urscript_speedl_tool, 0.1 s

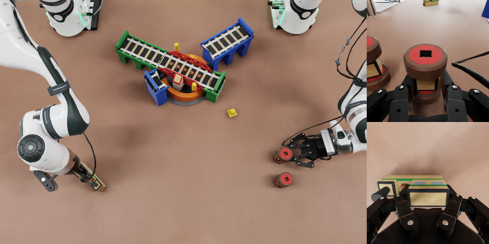R -395 1008 163, 0 100 0, -72 0 69, 68. L 373 1021 222, -94 32 -13, -14 -1 99, 39. Camera 1059, -1 94 33, 100 1 0

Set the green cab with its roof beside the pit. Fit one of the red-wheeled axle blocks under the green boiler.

speedl(in_tool([-0.002, -0.003, -0.002, 0.00, -0.02, 0.01]), a=5) # right
rq_move(174) # right
speedl(in_tool([0.000, 0.000, 0.000, 0.00, 0.00, 0.00]), a=5) # left
rq_move(255) # left
